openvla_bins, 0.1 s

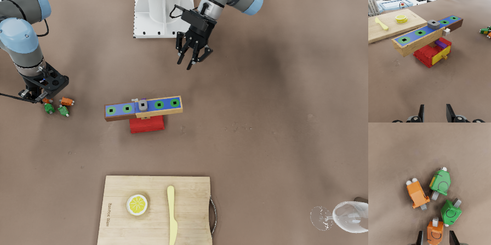R -488 -93 862, -28 41 87, -50 72 -49, 44. L 2 -207 868, -42 80 44, -82 -54 20, 38. Camera 803, 4 -39 -92

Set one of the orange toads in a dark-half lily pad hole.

128 128 129 128 128 128 128 128 128 128 128 128 128 109
